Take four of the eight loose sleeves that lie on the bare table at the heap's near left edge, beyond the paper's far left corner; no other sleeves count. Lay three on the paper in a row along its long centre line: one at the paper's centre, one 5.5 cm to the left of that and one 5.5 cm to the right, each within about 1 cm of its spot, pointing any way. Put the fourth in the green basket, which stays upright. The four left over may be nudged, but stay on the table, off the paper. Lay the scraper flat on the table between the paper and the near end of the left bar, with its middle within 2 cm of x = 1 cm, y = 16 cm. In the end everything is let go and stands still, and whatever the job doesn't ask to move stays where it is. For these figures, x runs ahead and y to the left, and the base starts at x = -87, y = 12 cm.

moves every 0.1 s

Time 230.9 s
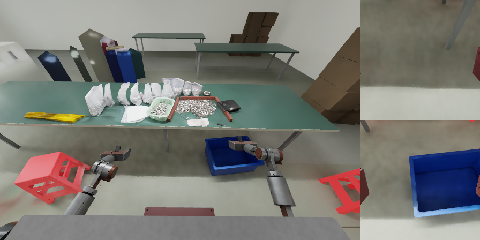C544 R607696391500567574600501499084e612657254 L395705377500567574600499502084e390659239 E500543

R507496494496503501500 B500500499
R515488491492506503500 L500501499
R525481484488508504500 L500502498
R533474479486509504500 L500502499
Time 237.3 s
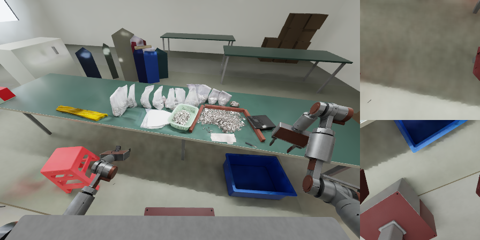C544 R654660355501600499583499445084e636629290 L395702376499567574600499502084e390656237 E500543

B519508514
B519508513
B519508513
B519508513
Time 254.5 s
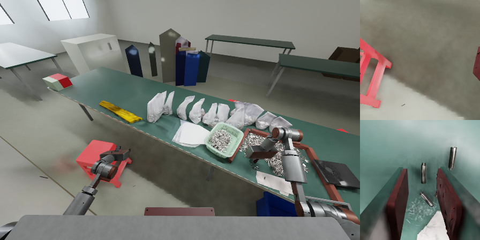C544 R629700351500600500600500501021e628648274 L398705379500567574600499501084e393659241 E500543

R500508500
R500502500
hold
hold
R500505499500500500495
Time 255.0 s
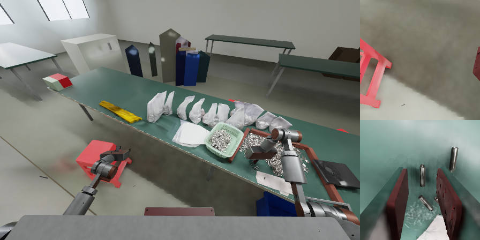C544 R629701351500600500600500500020e628648273 L398705379500567574600499501084e393659241 E500543

R500510498500500500495
R501511497
R501509498
R500507500
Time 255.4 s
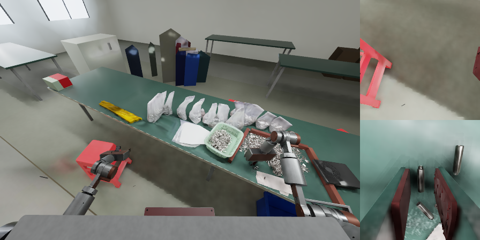C544 R629705351500600500600500500018e628649272 L398705379500567574600499501084e393659241 E500543

R499505500
R500503500500500500483
R500501500500500500483
R501499499
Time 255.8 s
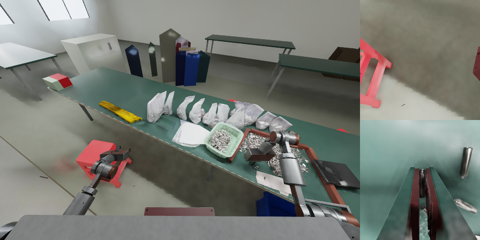C544 R629706351500600500600500500004e627649272 L398705379500567574600499501084e393659241 E500543

R501498499
hold
hold
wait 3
R500500500500500500514
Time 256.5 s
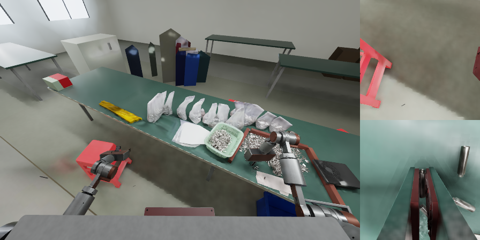C544 R629706351500600500600500500008e628649272 L398705379500567574600499501084e393659241 E500543

R500500500500500500509
hold
hold
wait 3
R500492500
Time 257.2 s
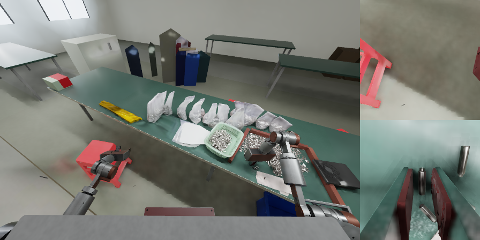C544 R629705350500600500600500500013e628649272 L398705379500567574600499501084e393659241 E500543

R500483500
R500474501500500500508
R500468502500500500508
R500491502
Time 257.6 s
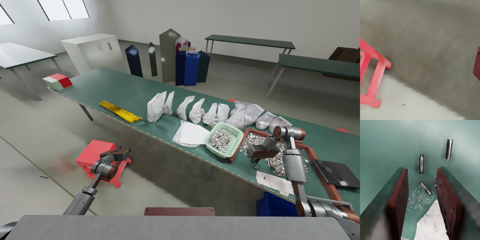C544 R629695351500600500600500501021e629647274 L398705379500567574600499501084e393659241 E500543

R499515501
R499517500
R500512500
R500506500
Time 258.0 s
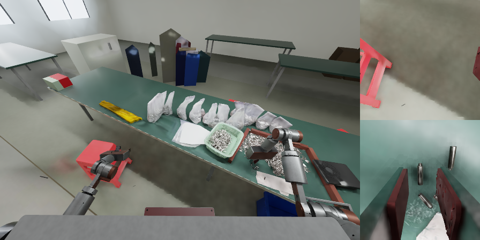C544 R629700351500600500600500500021e628648273 L398705379500567574600499501084e393659241 E500543

hold
hold
hold
R500505499501500500495
R500510498501501500495
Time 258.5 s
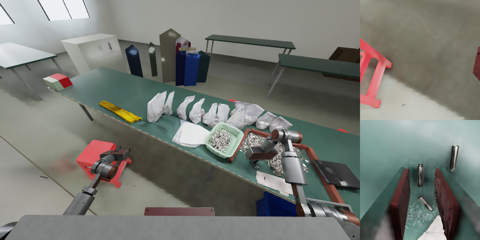C544 R629702351500600500600500500018e628648272 L398705379500567574600499501084e393659241 E500543

R500511498
R500509499
R499506500
R499505500
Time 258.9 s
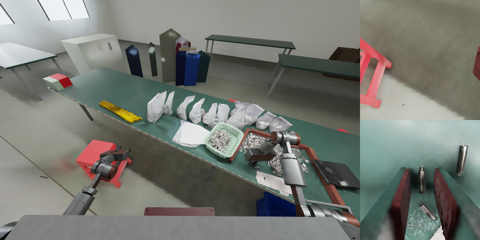C544 R629705351500600501600500500017e628649271 L398705379500567574600499501084e393659241 E500543

R500503500500500500483
R500501500500500500483
hold
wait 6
R503492496
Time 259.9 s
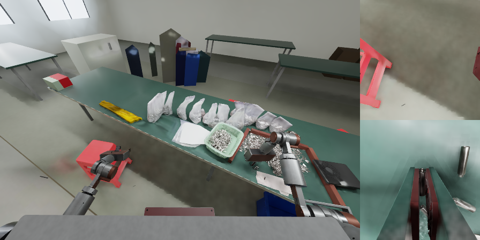C544 R629705350500600501600500500004e628649270 L398705379500567574600499501084e393659241 E500543

R506484492
R517483480
R526484469
R531489463
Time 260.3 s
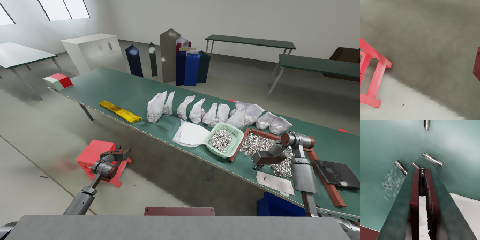C544 R637698340500600501600500500004e634650263 L398705379500567574600499501084e393659241 E500543

R532493461
R529497463
R526500467
R522505473
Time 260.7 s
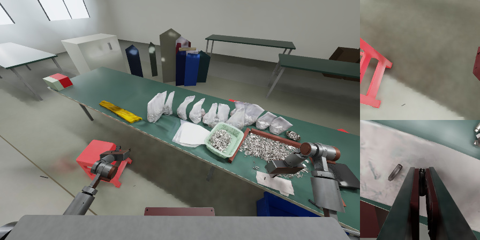C544 R648697326500600500600500500004e642649250 L398705379500567574600499501084e393659241 E500543

R518508477
R510513487
R503518495
R501514499
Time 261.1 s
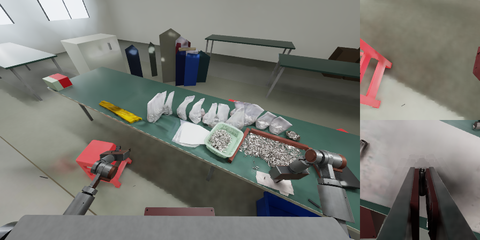C544 R652702321500600501600500499004e644649243 L398705379500567574600499501084e393659241 E500543

R500509499
R500504500499500500518
R500501500499500500518
R500501500500500500507
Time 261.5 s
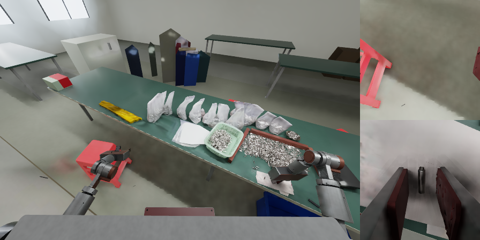C544 R653704321500600500600500499021e644649243 L398705379500567574600499501084e393659241 E500543

hold
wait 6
R497491504
R495482508
R488479524
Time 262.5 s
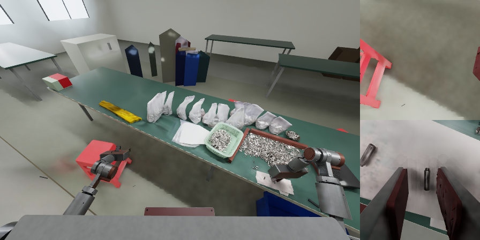C544 R651700324500600500600500499021e643649248 L398705379500567574600499501084e393659241 E500543

R482478538
R477482547
R474487553
R475493549
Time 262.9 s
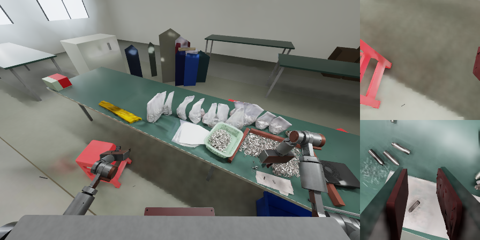C544 R641693344500600500600500499021e638647267 L398705379500567574600499501084e393659241 E500543

R478498544501501500500
R485510529
R491519516
R496518506
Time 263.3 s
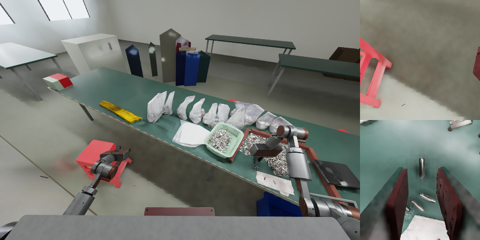C544 R636698354500600500600500498021e632645276 L398705379500567574600499501084e393659241 E500543

R499513501
R500507500
R500502500
hold
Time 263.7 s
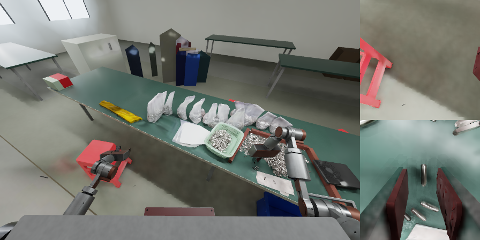C544 R636701355500600500600500498021e631646276 L398705379500567574600499501084e393659241 E500543

hold
R501505499499500500495
R502510498499500500495
R501511498
R501510499
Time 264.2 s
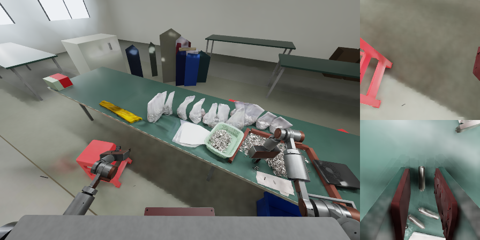C544 R636704354500600500600500498018e631646275 L398705379500567574600499501084e393659241 E500543

R500507499
R500505500
R500503500500500500483
R500501500500500500483
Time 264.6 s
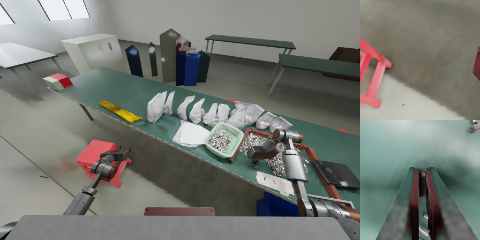C544 R635706354500600500600500499004e631646275 L398705379500567574600499501084e393659241 E500543

hold
hold
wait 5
R505492494
R509484489
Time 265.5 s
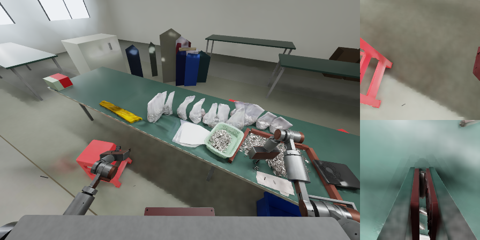C544 R637704353501600500600499499004e633647273 L398705379500567574600499501084e393659241 E500543

R521483474500499499497
R531483461500497499497
R536488454500493500497
R538492451500489500497
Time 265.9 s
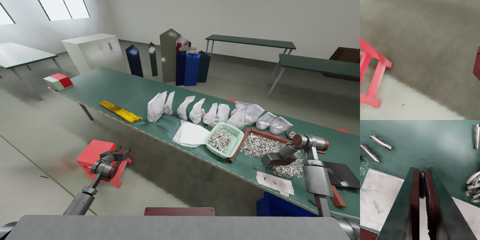C544 R649697336501600500600499508004e643647260 L398705379500567574600499501084e393659241 E500543

R536497454500487500497
R532500459500486500497
R527503465500487499497
R524504469499487499497
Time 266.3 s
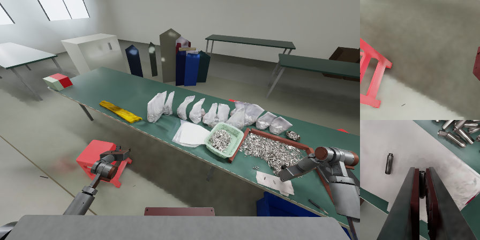C544 R662697320501600500596499529004e654644242 L398705379500567574600499501084e393659241 E500543

R514512481499491500497
R506519492500496500497
R502516497
R500511499
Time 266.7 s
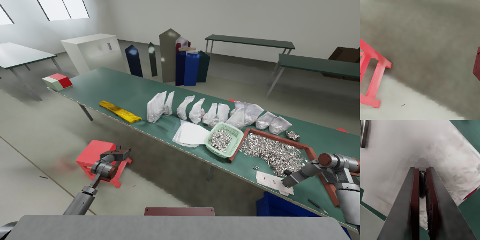C544 R665703316501600500594499535004e656643237 L398705379500567574600499501084e393659241 E500543

R500506500500500500518
R500502500500500500518
R500500500500500500507
hold
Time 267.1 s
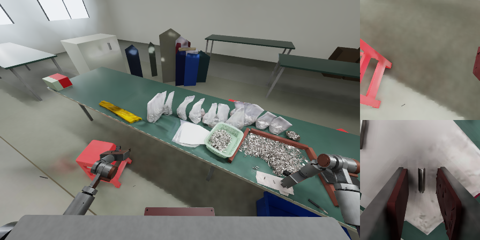C544 R665704316501600500594499535021e656643237 L398705379500567574600499501084e393659241 E500543

hold
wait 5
R504492497500500500511
R507483494500500500511
R520477484
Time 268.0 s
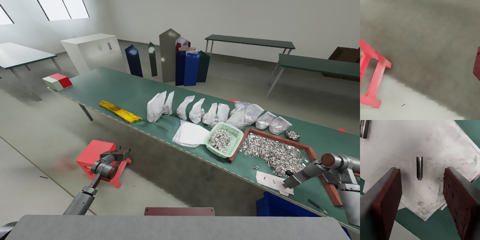C544 R667699314501600500594499535031e659641234 L398705379500567574600499501084e393659241 E500543

R531475475
R540481469500492500500
R544487465500485500500
R542494466499483499500
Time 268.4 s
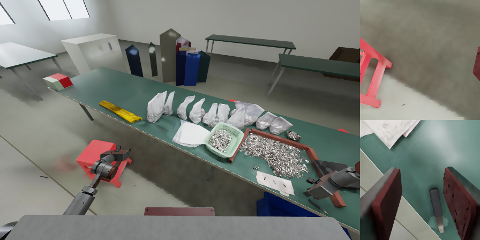C544 R684692301500600500587499550031e669631222 L398705379500567574600499501084e393659241 E500543

R538499469499481499500
R527507478500485500500
R518515485500489500500
R508515492500494500500
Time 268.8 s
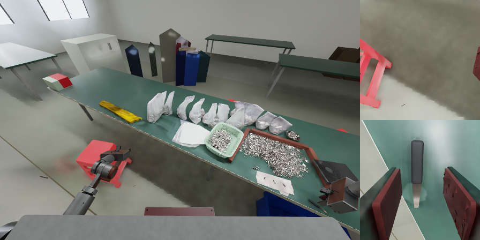C544 R695695292501600501574499567031e673624214 L398705379500567574600499501084e393659241 E500543

R502513498
R500507500
hold
hold
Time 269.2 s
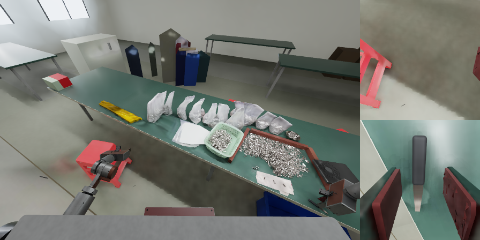C544 R695698291501600500574499567031e672625213 L398705379500567574600499501084e393659241 E500543

hold
R499507501500502500500
R497514501500504500500
R496515501500503500500
R497514501500502500500
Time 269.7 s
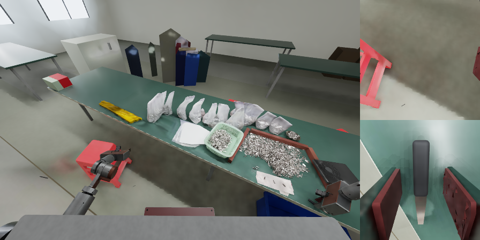C544 R694703292501600500577499564031e671627214 L398705379500567574600499501084e393659241 E500543

R499511501
R499508500
R500503500500500500469
R500501500500500500469
